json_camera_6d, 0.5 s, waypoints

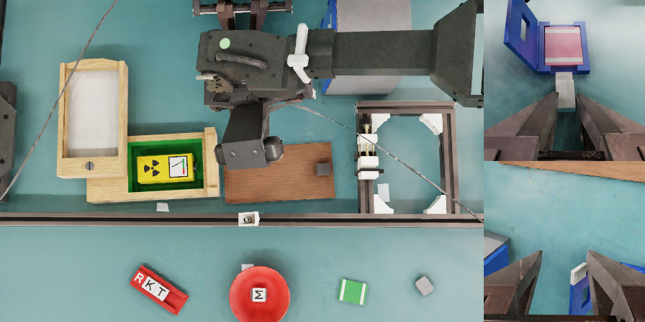R 54 -91 788, 42 16 89, -91 8 41, 35. L 3 -175 835, 3 93 37, -100 3 2, 13. Camera 804, -1 -18 -98
{"right": {"position": [0.054, -0.091, 0.788], "rotation": [0.010, 0.984, -0.176, -0.908, 0.082, 0.410], "gripper": 0.035}, "left": {"position": [0.003, -0.175, 0.835], "rotation": [-0.004, 0.370, -0.929, -0.999, 0.031, 0.016], "gripper": 0.013}}

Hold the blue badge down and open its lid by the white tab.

{"right": {"position": [0.054, -0.095, 0.777], "rotation": [0.018, 0.984, -0.175, -0.916, 0.086, 0.391], "gripper": 0.034}, "left": {"position": [0.001, -0.174, 0.841], "rotation": [0.003, 0.371, -0.929, -1.000, 0.019, 0.005], "gripper": 0.000}}
